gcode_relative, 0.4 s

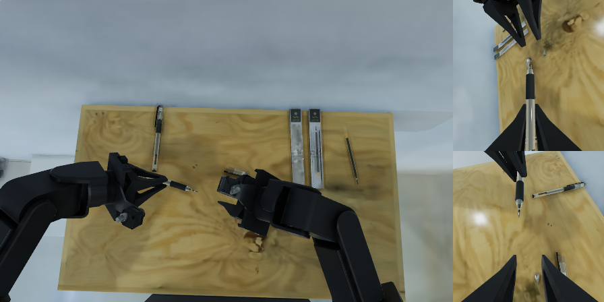R 442 14 96, 20 70 -68, 96 -29 -1, 28. L 463 137 109, 19 -80 -57, -79 22 -57, 10. Camera 364 10 816, 22 1 -98, 2 -100 0

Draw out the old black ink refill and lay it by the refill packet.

T1 G91 G1 X2.5 Y17.5 Z6.3 A-0.2 B0.2 C-0.4 S30.2
T2 G91 G1 X0.0 Y0.0 Z0.0 A0.0 B0.0 C0.0 S0.0
